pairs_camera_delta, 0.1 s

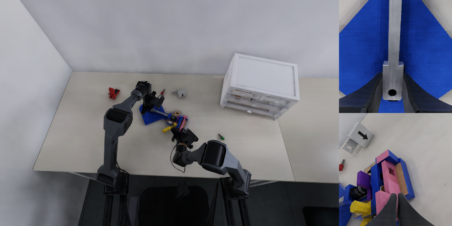R 77 100 1007, 11 -54 84, 66 67 34, 0. L -117 -26 1090, 5 48 88, -39 82 -42, 20. Camera 992, -1 -46 -89

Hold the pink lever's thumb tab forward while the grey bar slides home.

R: position x=+0 y=+0 z=+0 rotation rx=+0.1 ry=+0.1 rz=+0.0 | L: position x=+6 y=+3 z=-1 rotation rx=+0.0 ry=+0.1 rz=-0.6 grip=-11
